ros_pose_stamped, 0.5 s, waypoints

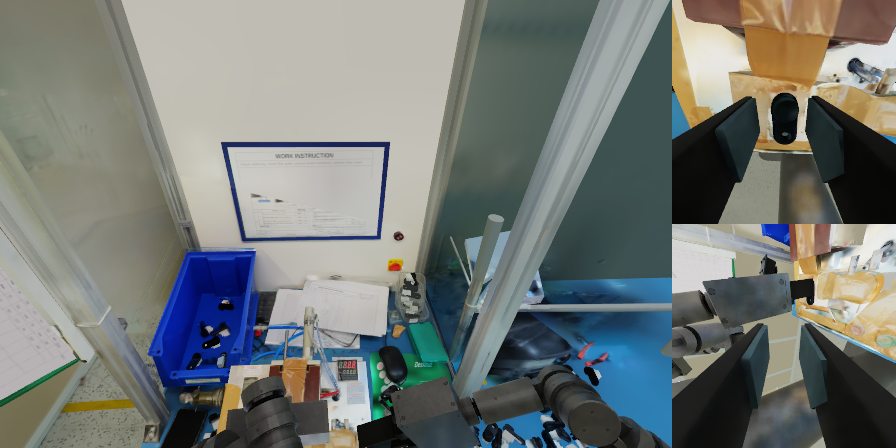R 279 -51 329, -6 90 -44, 7 -44 -90, 23. L 315 90 225, 19 1 -98, 10 -100 1, 35. Base. Camera 68 -1 887, 81 0 -58, 0 -100 0
right_pose: {position: {x: 0.2787, y: -0.0513, z: 0.3294}, orientation: {x: -0.848, y: -0.046, z: 0.006, w: 0.529}}
right_gripper: {position: 0.0232}
left_pose: {position: {x: 0.3147, y: 0.0905, z: 0.2250}, orientation: {x: -0.994, y: -0.048, z: -0.096, w: 0.002}}
left_gripper: {position: 0.0354}
base: {forward: 0.0000, left: 0.0000, turn_left: 0.000}

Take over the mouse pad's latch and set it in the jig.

right_pose: {position: {x: 0.2793, y: -0.0513, z: 0.3289}, orientation: {x: -0.848, y: -0.046, z: 0.006, w: 0.527}}
right_gripper: {position: 0.0236}
left_pose: {position: {x: 0.3195, y: 0.0968, z: 0.2686}, orientation: {x: -0.994, y: -0.045, z: -0.100, w: 0.000}}
left_gripper: {position: 0.0356}
